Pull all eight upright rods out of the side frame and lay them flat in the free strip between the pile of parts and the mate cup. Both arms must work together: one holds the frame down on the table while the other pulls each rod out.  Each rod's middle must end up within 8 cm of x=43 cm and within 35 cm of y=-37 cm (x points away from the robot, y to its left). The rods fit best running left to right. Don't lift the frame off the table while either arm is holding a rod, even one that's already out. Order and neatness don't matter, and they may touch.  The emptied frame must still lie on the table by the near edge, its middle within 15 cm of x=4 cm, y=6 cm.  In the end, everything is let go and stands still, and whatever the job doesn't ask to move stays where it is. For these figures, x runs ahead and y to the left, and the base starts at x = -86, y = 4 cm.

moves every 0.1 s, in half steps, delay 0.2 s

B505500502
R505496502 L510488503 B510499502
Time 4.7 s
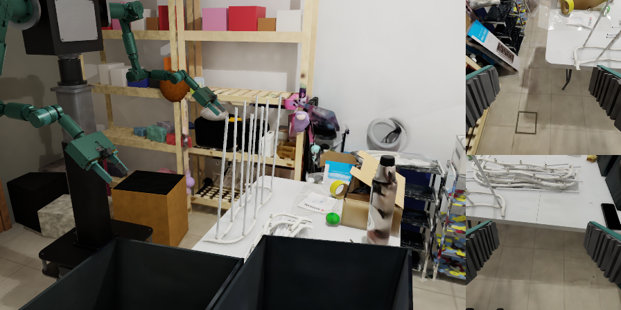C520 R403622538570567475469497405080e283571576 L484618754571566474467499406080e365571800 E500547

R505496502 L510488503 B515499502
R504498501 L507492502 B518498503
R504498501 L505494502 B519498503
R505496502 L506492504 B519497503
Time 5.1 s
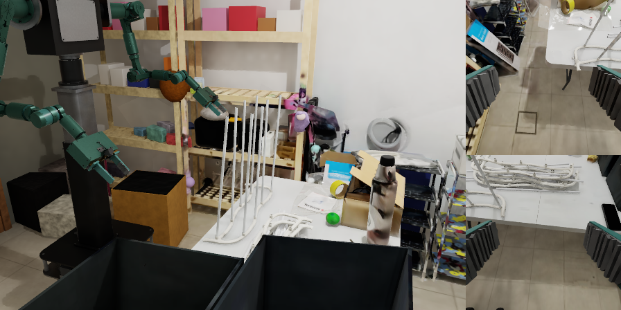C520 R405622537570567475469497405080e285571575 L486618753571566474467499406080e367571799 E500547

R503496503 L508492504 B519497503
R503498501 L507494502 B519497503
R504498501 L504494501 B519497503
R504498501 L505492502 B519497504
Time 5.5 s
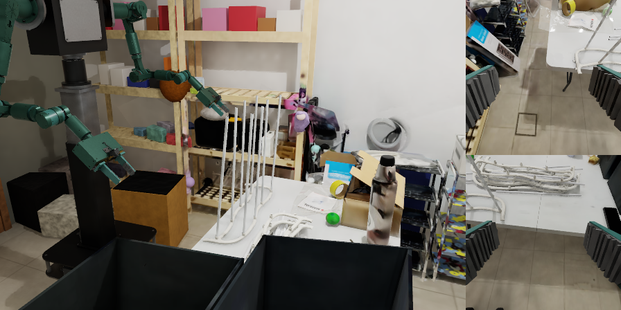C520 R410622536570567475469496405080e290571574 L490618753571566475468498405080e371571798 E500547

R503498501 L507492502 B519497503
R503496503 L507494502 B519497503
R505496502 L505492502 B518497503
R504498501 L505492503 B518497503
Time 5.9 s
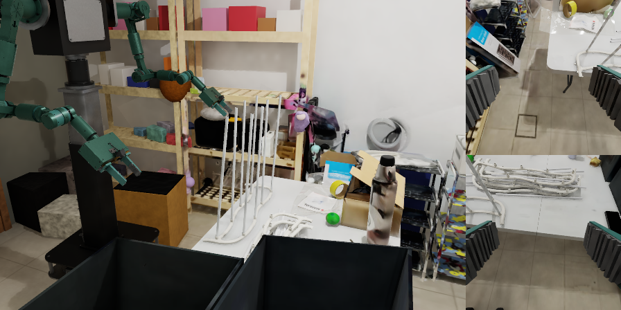C520 R416622534570567475470496405080e295571571 L494618751571566475468498405080e374571796 E500547

L507494502 B518497503
R503498501 L507494502 B519497503
R503496503 L507492502 B519497503
R503496503 L506492504 B519497504
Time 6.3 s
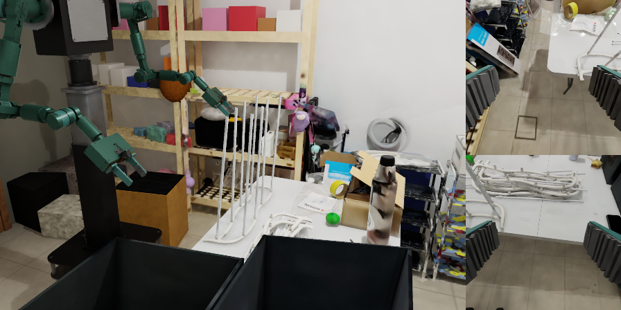C520 R421622533570567476471496404080e301571569 L498618750571566476469498405080e379571794 E500547

R504498501 L505492503 B519497504
R504498501 L504496501 B519497503
R504496501 L504496501 B519497503
R503498501 L503496503 B519497503
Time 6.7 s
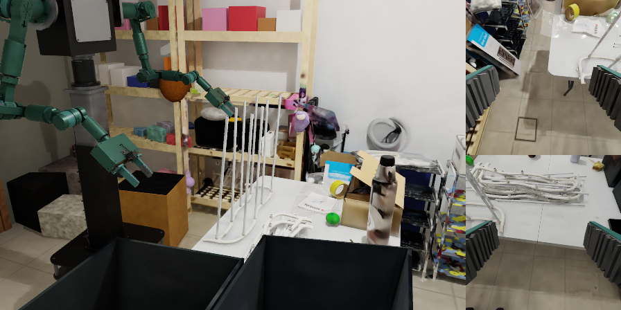C520 R427622531570567476471496404080e306571567 L503618749571566476469499405080e383571792 E500547

R503498501 L503496501 B519497503
R505498503 L503496501 B519497503
R505498503 L504494501 B518497503
R503496501 L505496503 B518497503
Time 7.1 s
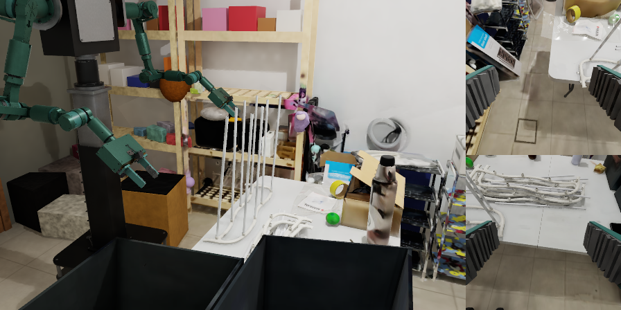C520 R432622530570567477472496404080e311571565 L507618748571566477470499405080e386571791 E500547

R503496501 L505496503 B518497504
R504498501 L503496501 B519498504
R504498501 L503496501 B519498503
R503498503 L503496501 B519497503
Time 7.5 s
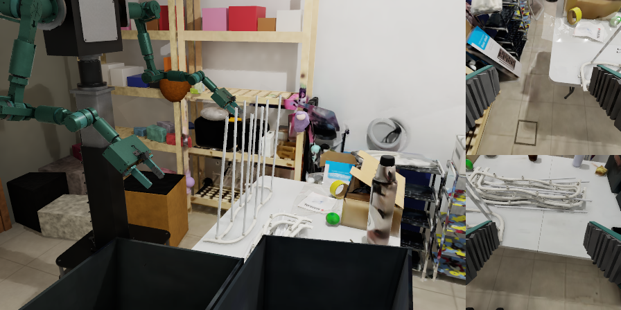C520 R438622528570567477472496404080e316571563 L511618748572566477471499404080e390571789 E500547

R503498503 L504494501 B519497503
R504496501 L504494501 B519497503
R504496501 L503496501 B519497503
R502498501 L503496503 B519497503
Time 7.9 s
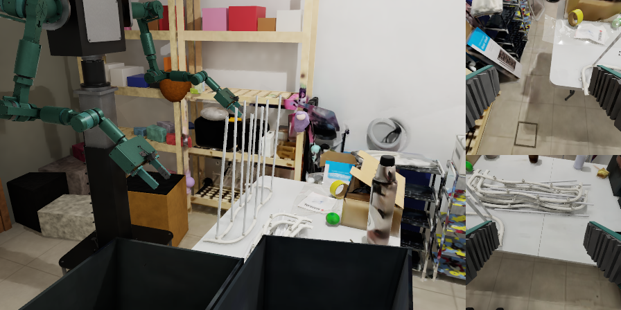C520 R443622527571567478473496404080e321571561 L515618747572566477471499404080e394571788 E500547

R502498501 L505496503 B519497503
R505498503 L504496501 B518497503
R505496503 L502496501 B518497503
R502496501 L502496501 B518497503
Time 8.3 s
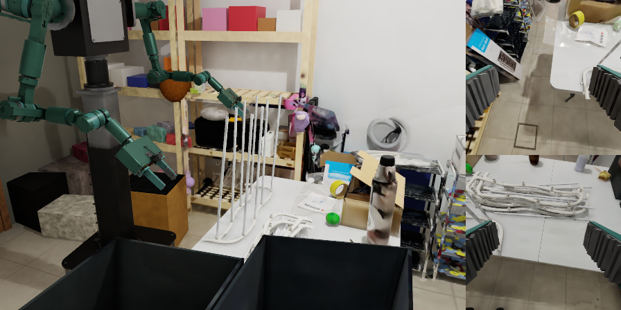C520 R449622526571567478473496404080e327571559 L519618746572566478472499404080e398571786 E500547

R502498501 L504494501 B519497504
R504498501 L505494503 B519497504
R504496501 L502496501 B519497503
R503498503 L502496501 B519497503
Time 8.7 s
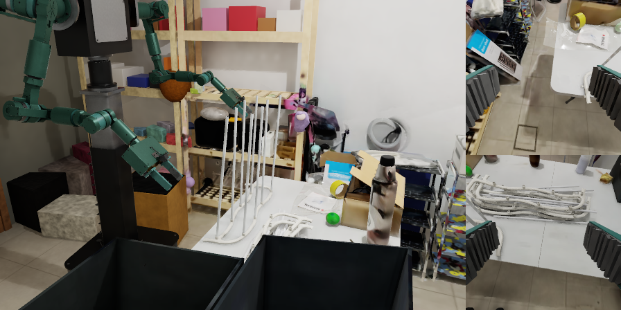C520 R454622525571567478474496403080e332571557 L523618745572566478472499404080e402571784 E500547

R503498503 L504496501 B519497503
R504496501 L505496503 B519497503
R504496501 L502496501 B519497503
R502498501 L502496501 B519497503
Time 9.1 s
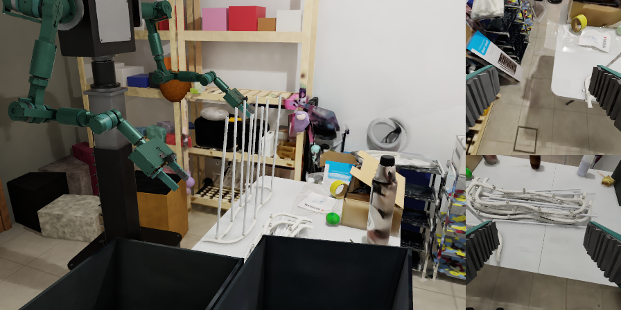C520 R460622523571567479475496403080e337571555 L528618744572566479473499404080e406571783 E500547

R502498501 L504496501 B518497503
R505498503 L504496501 B518497503
R505498503 L503494503 B518497503
R502498501 L503494503 B519497504
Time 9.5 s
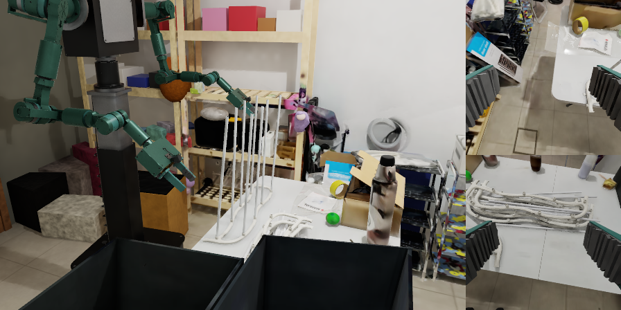C520 R465622522571567479475496403080e343571553 L532618743572566479473499404080e410571781 E500547

R502496501 L504496501 B519497503
R502496501 L504496501 B519497503
R505498503 L502496501 B519497503
R505498503 L502496501 B519497503
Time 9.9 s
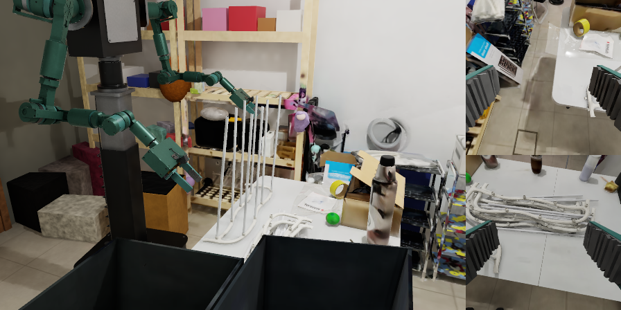C520 R471622521571567480476496403080e348571551 L536618743572566480474499403080e414571780 E500547

R504498501 L504496501 B519497503
L505496503 B519497503
R502496501 L502494501 B518497503
R503496503 L502494501 B518497504
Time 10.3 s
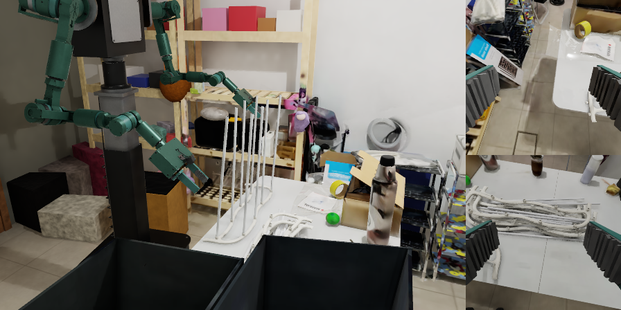C520 R476622520571567480476496403080e353571549 L540618742573566480475499403080e417571778 E500547

R503498503 L502496501 B518497504
R504498501 L505496503 B519497503
R504498501 L505496503 B519497503
R502496501 L502496501 B519497503
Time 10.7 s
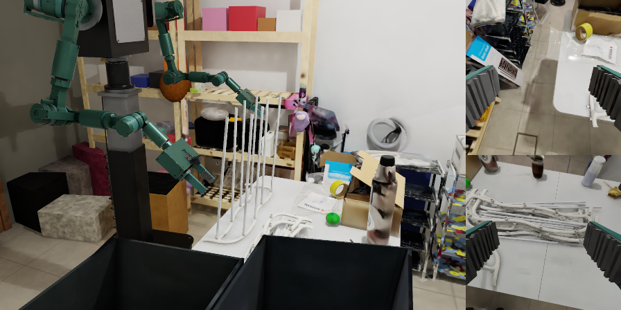C520 R481622519571567481477496403080e358571547 L544618741573566480475499403080e421571777 E500547

R502498501 B519497503
R503498503 B519497503
R505498503 B519497503
R504498501 B518497503
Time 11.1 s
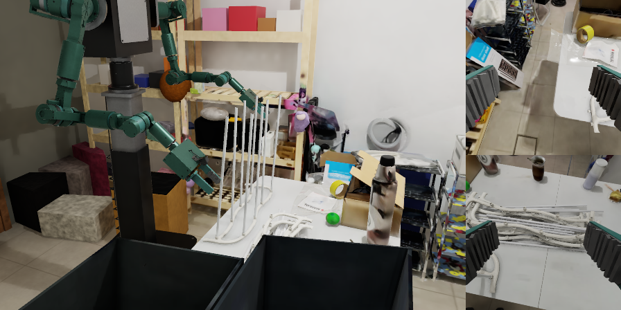C520 R487622518572567481477496403080e363571545 L548618741573566481476499403080e425571775 E500547

R502496501 B518497503
R502496501 B518498504
R504498501 B519498504
R505498503 B519497503
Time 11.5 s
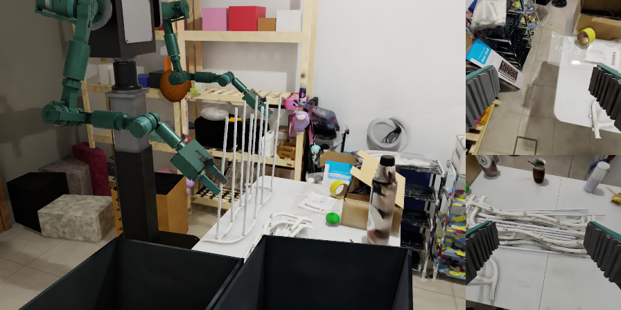C520 R493622517572567481478496402080e369571543 L553618740573566481476499403080e430571774 E500547

R503498503 B519497503
R502498501 B519498503
R504498501 B519498503
R504496501 B519498503
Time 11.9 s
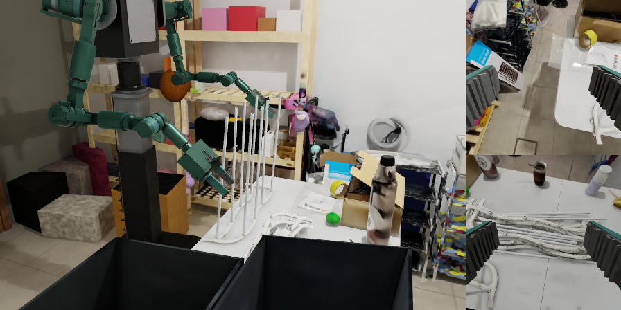C520 R498622516572567482479496402080e375571542 L557618739573566482477499403080e434571772 E500547

R502496501 B519498503
R503498503 B519498503
R503498503 B518498503
R504498501 B518498504
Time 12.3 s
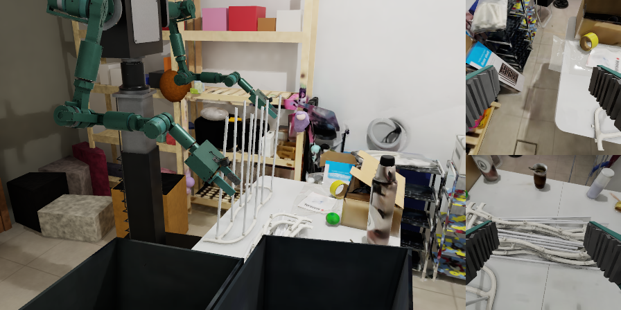C520 R504622515572567482479496402080e380571540 L561618738573566482478499403080e438571771 E500547

R504498501 B518498503
R505496503 B519498503
R502496501 B519498503
B519498504
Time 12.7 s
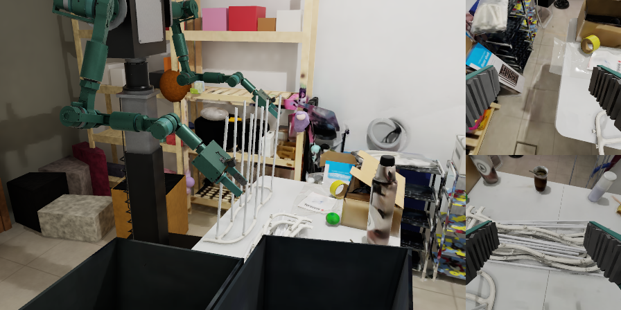C520 R509622514572567483480496402080e385571539 L565618738573566483478499402080e441571770 E500547

R502498502 B519498503
R505498503 B519498503
R505498503 B519498503
B519498503
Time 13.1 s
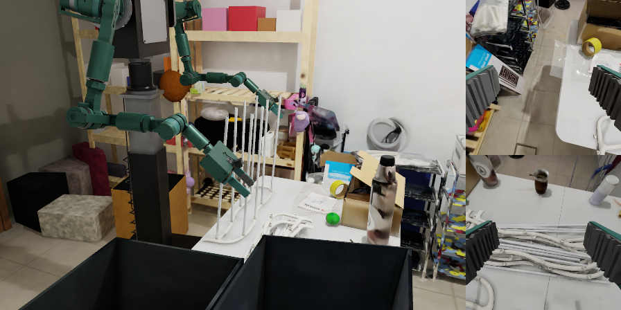C520 R515622513572567483481496402080e391571537 L569618737573566483479499402080e446571768 E500547

B519499503
B519499503
B519499503
B519499504
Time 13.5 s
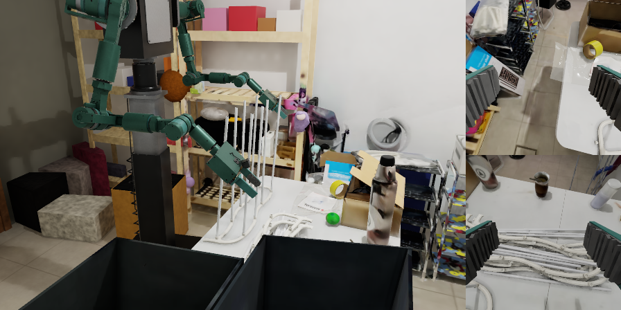C520 R520622512572567484481496402080e396571535 L574618736574566483479499402080e450571767 E500547

B519499503
B519499503
B519499503
B519499503
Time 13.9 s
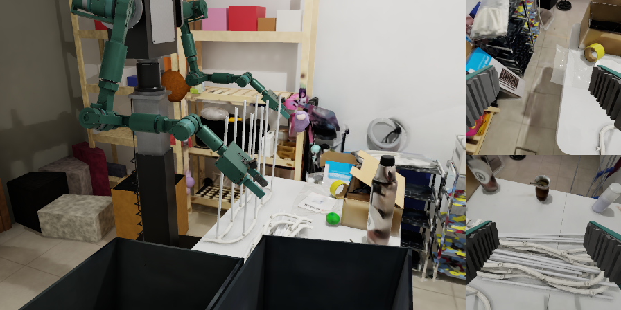C520 R526622511572567484482496402080e402571533 L578618736574566484480499402080e454571766 E500547

B519499503
B519500504
B519500503
B519500503
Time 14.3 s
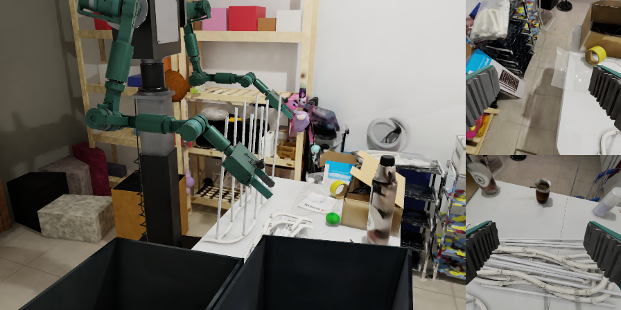C520 R531622510572567484482496402080e406571532 L581618735574566484480499402080e457571764 E500547

B519499503
B519499503
B519499504
B519499503
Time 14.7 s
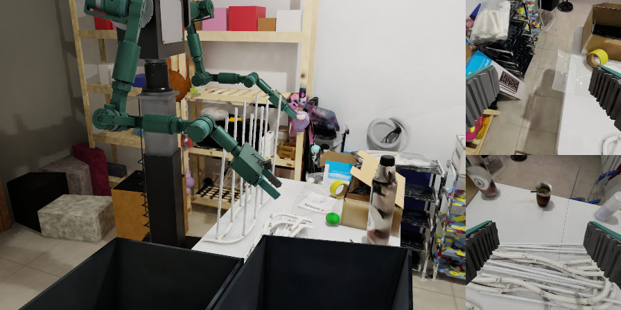C520 R537622509573567485483496402080e412571530 L586618735574566485481499402080e461571763 E500547

B519499503
B519499503
B519499503
B519500503
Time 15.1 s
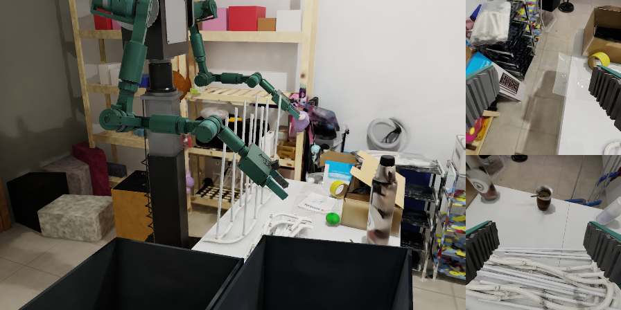C520 R543622508573567485483496401080e418571529 L590618734574566485482499402080e466571762 E500547

B519500503
B518500503
B519499504
B519499504
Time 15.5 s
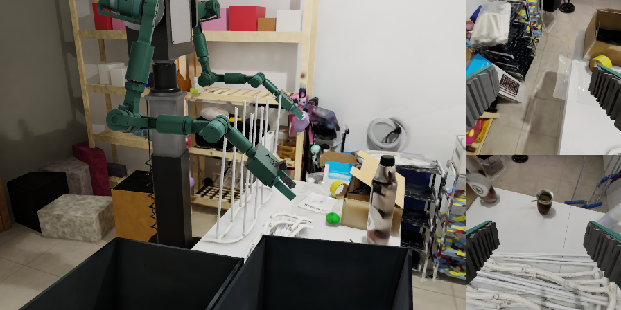C520 R548622508573567486484496401080e424571527 L595618734574566486482499402080e470571761 E500547

B519499503
B519499503
B519499503
B519499503
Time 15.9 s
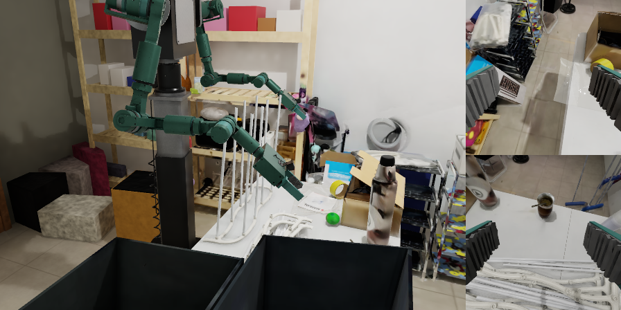C520 R554622507573567486485496401080e429571526 L599618734574566486483499401080e474571760 E500547

B519499503
B519499503
B519500503
B519500504
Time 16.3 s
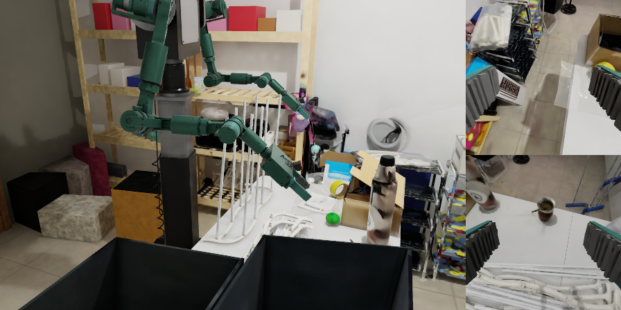C520 R559622507573567487485496401080e434571525 L602618733574566486483499401080e477571759 E500547

B519500503
B519499503
B519499503
B519499503
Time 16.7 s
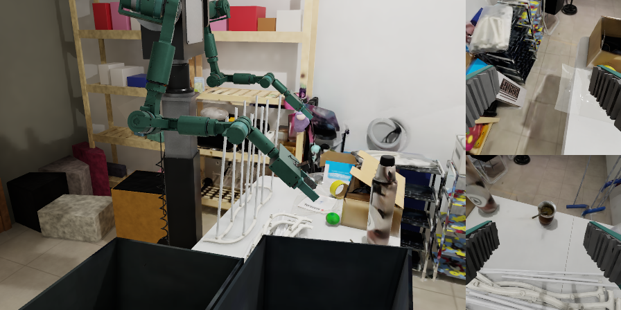C520 R565622506573567487486496401080e440571523 L607618733574566487484499401080e482571758 E500547

B514500503
B509500502
hold
hold
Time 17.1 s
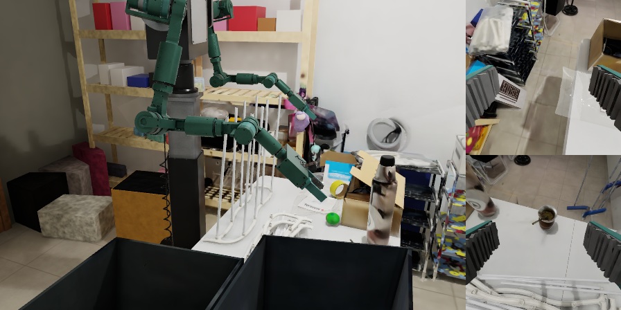C520 R570622506573567487486496401080e445571522 L611618733574566487484499401080e486571757 E500547

hold
E425557
E425557
E468523
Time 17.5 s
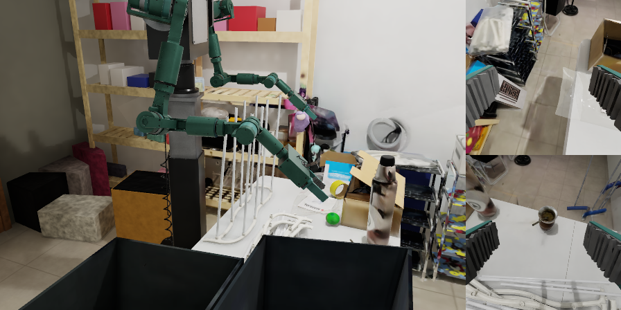C520 R571622505573567488486496401080e446571522 L612618733574566487485499401080e486571756 E498548

hold
hold
hold
R491496504503492503500 L474502496499502498500
